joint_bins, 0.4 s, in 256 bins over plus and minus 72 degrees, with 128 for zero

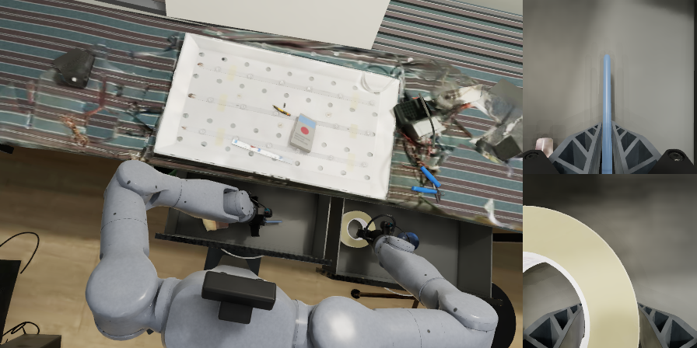R joints -28 -10 -39 -88 106 6 -9, 243 -470 -183, 27 -5 -96, -16 -99 0, 30. L joints 37 -68 27 -87 -64 24 1, 212 -74 -201, -6 -50 -87, -96 -20 18, 7. Camera 147 26 1015, 19 -5 -98, 18 -98 8

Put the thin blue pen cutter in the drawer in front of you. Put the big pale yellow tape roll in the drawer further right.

126 124 128 132 131 127 130 152 130 126 128 131 129 127 128 78
